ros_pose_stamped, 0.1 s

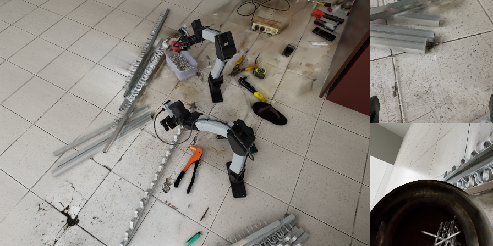R 239 -516 220, 96 17 -24, -11 -54 -84, 73. L 331 -21 165, 47 -59 -65, -78 -63 0, 98. Camera 325 724 1282, -6 -53 -85, -99 11 0
right_pose: {position: {x: 0.2393, y: -0.5164, z: 0.2203}, orientation: {x: -0.715, y: 0.328, z: -0.507, w: 0.353}}
right_gripper: {position: 0.0726}
left_pose: {position: {x: 0.3305, y: -0.0214, z: 0.1645}, orientation: {x: 0.821, y: -0.391, z: 0.374, w: 0.180}}
left_gripper: {position: 0.0978}

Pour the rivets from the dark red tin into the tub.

right_pose: {position: {x: 0.2326, y: -0.5200, z: 0.2198}, orientation: {x: -0.688, y: 0.383, z: -0.479, w: 0.388}}
right_gripper: {position: 0.0674}
left_pose: {position: {x: 0.3304, y: -0.0214, z: 0.1645}, orientation: {x: 0.821, y: -0.392, z: 0.374, w: 0.180}}
left_gripper: {position: 0.0982}
